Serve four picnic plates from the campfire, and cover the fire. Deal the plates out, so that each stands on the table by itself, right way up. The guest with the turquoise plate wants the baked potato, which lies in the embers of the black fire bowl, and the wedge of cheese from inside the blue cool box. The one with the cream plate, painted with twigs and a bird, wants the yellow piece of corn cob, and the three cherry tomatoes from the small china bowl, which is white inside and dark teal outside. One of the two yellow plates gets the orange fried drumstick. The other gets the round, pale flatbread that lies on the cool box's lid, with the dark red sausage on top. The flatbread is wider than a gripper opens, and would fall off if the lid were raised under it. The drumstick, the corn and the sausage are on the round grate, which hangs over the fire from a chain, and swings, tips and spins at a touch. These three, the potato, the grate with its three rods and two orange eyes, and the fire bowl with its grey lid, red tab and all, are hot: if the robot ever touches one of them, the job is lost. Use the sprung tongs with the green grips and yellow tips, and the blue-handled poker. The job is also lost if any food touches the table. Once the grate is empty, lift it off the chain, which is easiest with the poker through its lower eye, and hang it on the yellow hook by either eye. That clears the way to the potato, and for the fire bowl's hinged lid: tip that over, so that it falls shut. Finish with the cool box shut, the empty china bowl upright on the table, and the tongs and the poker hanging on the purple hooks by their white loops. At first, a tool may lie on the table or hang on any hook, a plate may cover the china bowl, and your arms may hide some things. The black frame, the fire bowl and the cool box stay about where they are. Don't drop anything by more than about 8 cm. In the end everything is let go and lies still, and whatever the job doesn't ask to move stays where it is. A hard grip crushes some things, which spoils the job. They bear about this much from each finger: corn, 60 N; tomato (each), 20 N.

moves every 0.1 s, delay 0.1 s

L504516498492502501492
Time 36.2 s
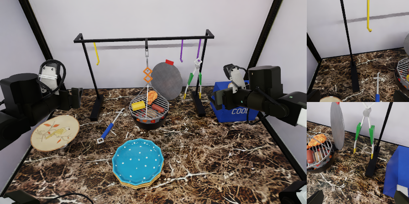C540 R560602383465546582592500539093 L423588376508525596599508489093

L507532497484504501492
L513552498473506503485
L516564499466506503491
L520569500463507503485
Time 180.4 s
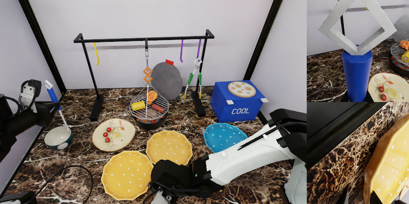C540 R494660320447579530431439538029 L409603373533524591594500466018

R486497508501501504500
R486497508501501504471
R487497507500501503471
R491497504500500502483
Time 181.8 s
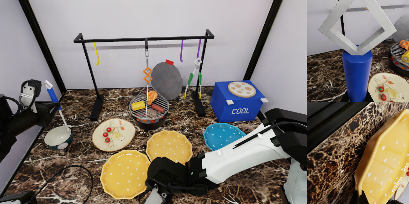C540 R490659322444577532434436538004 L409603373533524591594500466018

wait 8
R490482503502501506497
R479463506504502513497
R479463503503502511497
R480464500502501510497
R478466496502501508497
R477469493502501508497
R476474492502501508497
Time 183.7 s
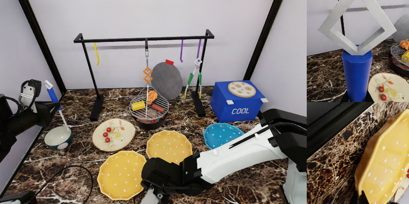C540 R487659321447578531432438540004 L409603373533524591594500466018

R494499494501499503497
R503509491500499498497
R512519489498498493497
R512517489498498493517
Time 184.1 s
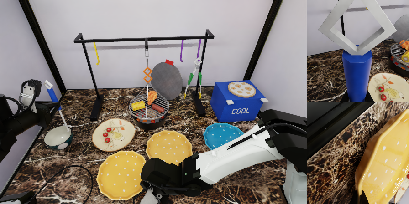C540 R487659321446578532433437540004 L409603373533524591594500466018

R511516489499498494517
R510512490499499495515
R507501491500499498500
R508495490500499499500
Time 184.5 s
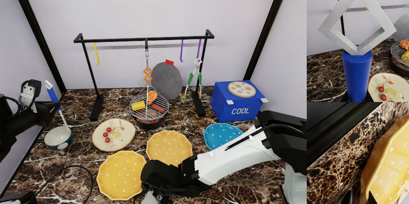C540 R487661321448579531431439540020 L409603373533524591594500466018

R509490489501499500500
R510484488501499501500
R511479487501499502500
R511474486501500503500
R510472487501500504500
R508477490501501504500
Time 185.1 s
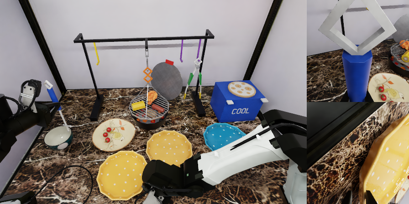C540 R488658319446579530432438539020 L409603373533524591594500466018

R508484493
R509490494
R509493494
R509493495
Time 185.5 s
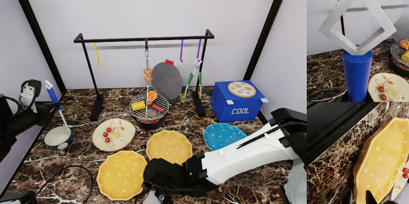C540 R488655319445578530433437539020 L409603373533524591594500466018

R508492495
R506491495
R502492498
R501496500
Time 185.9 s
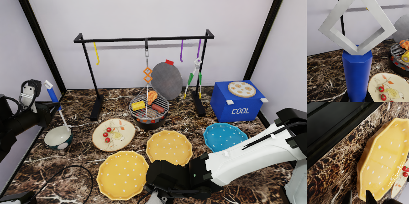C540 R490654317444577531433436539020 L409603373533524591594500466018

R501501501
R501503501
R500502500
R500502500
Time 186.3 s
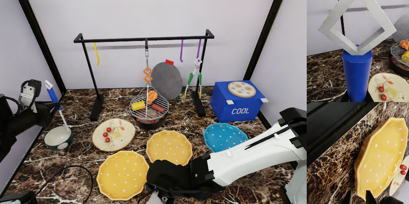C540 R490653317444577532434436539020 L409603373533524591594500466018

hold
R500502500
R500502500
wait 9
R506494502499503500500
R513487503497506500500
R526478518493516505507
R537469533490525511507
R548463548489531515512
R553464557488534516508
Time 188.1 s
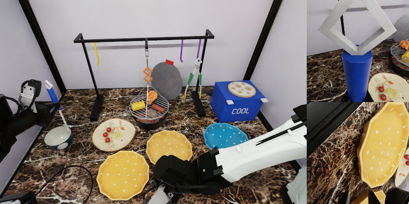C540 R497649321446577534442437551027 L409603373533524591594500466018

R554469557488534515511
R555473555487532514506
R554476553487530514509
R555478552487528514505
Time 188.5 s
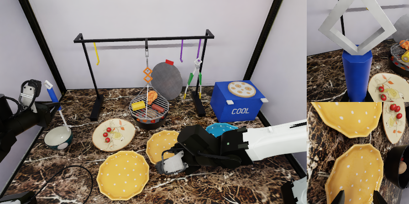C540 R514639341450573546474436573039 L409603373533524591594500466018

R554478552487527514509
R554479551487526514505
R553480551488526514509
R550477552489526515505
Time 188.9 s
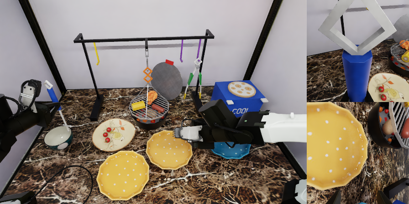C540 R533634361458573554507444582049 L409603373533524591594500466018

R547470555490526516509
R545464559492526518505
R545467561492527517509
R547475559491527516506
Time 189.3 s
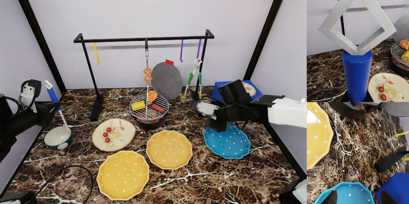C540 R552628379467574559539454580059 L409603373533524591594500466018

R548480557489528516509
R549479557490529516506
R551479557490530517510
R552480557490531516507
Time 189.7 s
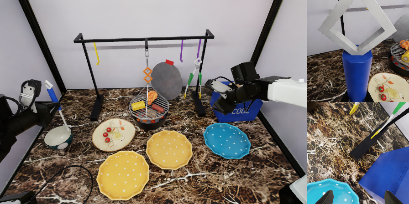C540 R569624398477577560568468566069 L409603373533524591594500466018

R554483555488533516511
R555486554487535516507
R554488552487537517510
R554490551487538517506
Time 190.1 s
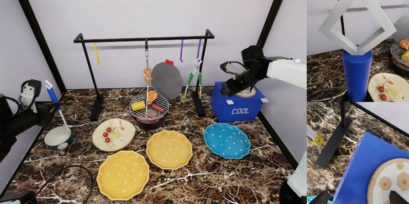C540 R587621417488580558590484541081 L409603373533524591594500466018

R546490546491532515508
R539490542495527512500
R523500525498516508500
R512506515500508504500
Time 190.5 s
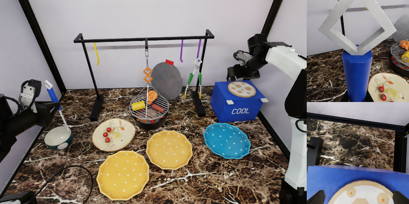C540 R601619435494583555599499512090 L409603373533524591594500466018

R505506505500503501500
R502501504
R502501503
R502501504
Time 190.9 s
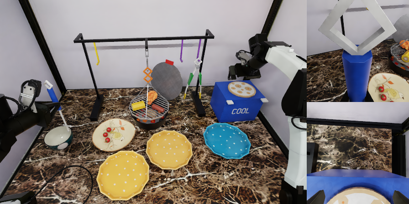C540 R603620436495583555600501508090 L409603373533524591594500466018

R502501503
R502501504
R502501504
R502501503
R502499503
R501496503
R500497502
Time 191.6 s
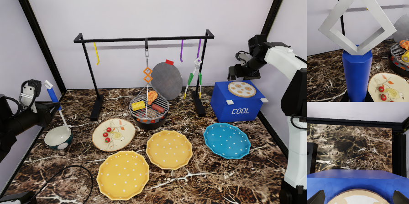C540 R603621437495584555600501507090 L409603373533524591594500466018

R500497501
R500497501
R500498500
hold
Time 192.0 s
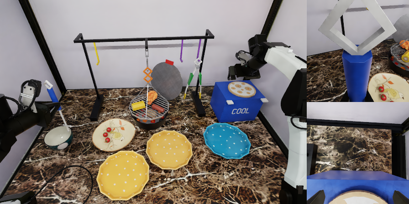C540 R604621437495583555600501507090 L409603373533524591594500466018

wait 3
R500503499
R499508499500501501500
R499512498
R499513497
R500508498
R500505498
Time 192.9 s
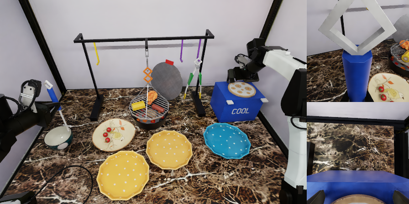C540 R604625438496584555600501507090 L409603373533524591594500466018

R499505495
R499504494
R499506489
R499508485
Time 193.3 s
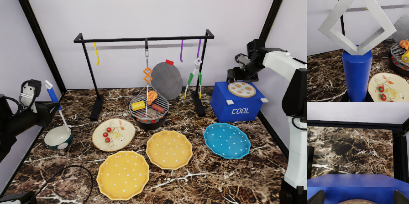C540 R604625439496582557600500506090 L409603373533524591594500466018

R499508480
R498508475496499500500
R498509471495499501500
R498508469494499501500
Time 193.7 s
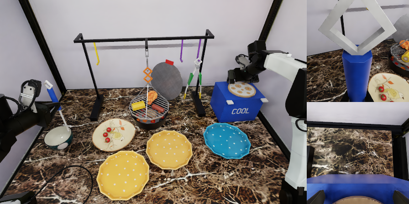C540 R604625437496580560600500506090 L409603373533524591594500466018

R499508469494499501500
R499509469494499500500
R500509470494499500500
R500509470493499500500
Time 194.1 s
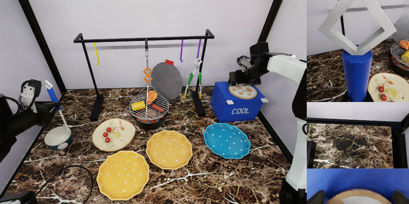C540 R604625432496579561600500506090 L409603373533524591594500466018

R500510475493499501500
R500510479493499501500
R500510482493499501500
R500510483493499500500
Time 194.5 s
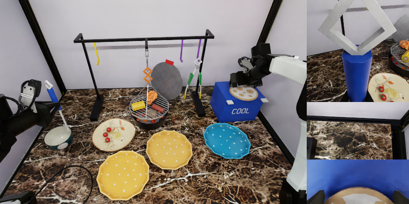C540 R604625429496579561600500506090 L409603373533524591594500466018

R500504485493499500500
R500498487493499500500
R500488488493499501500
R500478488493499501500
R500472491496499500500
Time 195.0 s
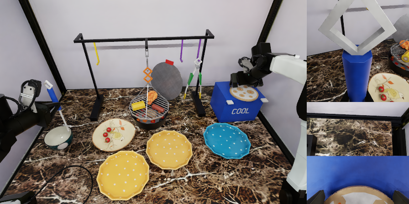C540 R604624427496581558600500506090 L409603373533524591594500466018

R500471495
R499483496
R499489497
R499493499
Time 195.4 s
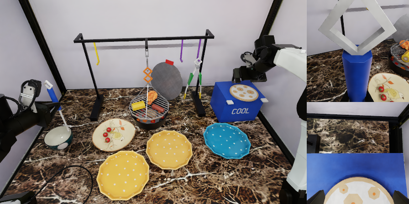C540 R604617426496583556600501506090 L409603373533524591594500466018

R499492501
R499491503
R499491504
R499492504
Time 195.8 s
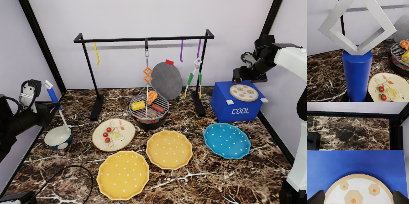C540 R604617425496583555600501506090 L409603373533524591594500466018

R499498502
R500502501
R500504500
R500503500
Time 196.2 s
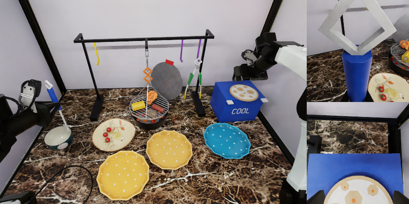C540 R604615426496583556600500506090 L409603373533524591594500466018

hold
hold
hold
R500493504507494495495
R500487507514487491495
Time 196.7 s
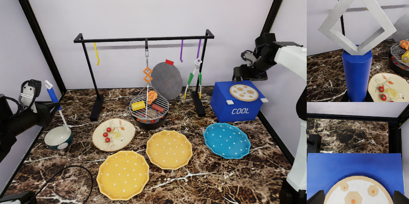C540 R604616426496583556600500507090 L409603373533524591594500466018

R500485500520480484493
R499479491525476480500
R499470483529475478491
R500462483532474476493
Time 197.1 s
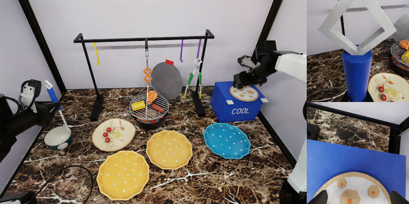C540 R604619422496579562596487523082 L409603373533524591594500466018

R500464483532475475493
R500471482530477473500
R499476480528478472492
R499477478528479471494
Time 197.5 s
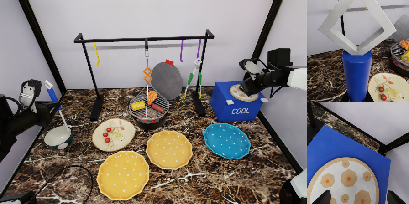C540 R605615414495564577584460538073 L409603373533524591594500466018

R499475476528481470489
R499474475528482469493
R498475475528483468493
R498476475528484468500
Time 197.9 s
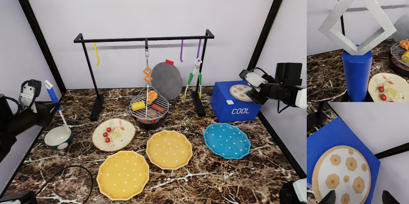C540 R605613405495549587562433541062 L409603373533524591594500466018

R499478475527486467492
R498479474527487466494
R497477475528489466493
R497476475528490465500
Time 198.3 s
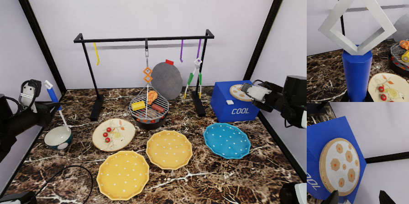C540 R605611397495532595534411532054 L409603373533524591594500466018

R498479477528492467493
R499483478528494470495
R499501485522497479500
R499516491517499488500
